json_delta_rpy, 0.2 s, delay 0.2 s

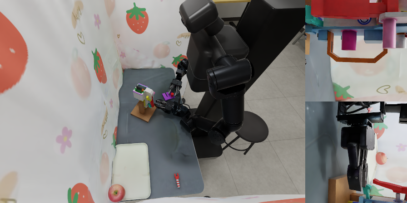R 98 -101 42, 49 84 -25, 86 -50 0, 44. L 235 -5 77, 86 -50 -4, -50 -86 0, 25. Camera 323 575 956, -5 -56 -83, -100 10 0

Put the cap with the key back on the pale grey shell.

{"right": {"position": {"x": -0.1, "y": -0.6, "z": 0.1}, "rotation": {"roll": -0.1, "pitch": -0.4, "yaw": 0.0}, "grip": 0.00}}
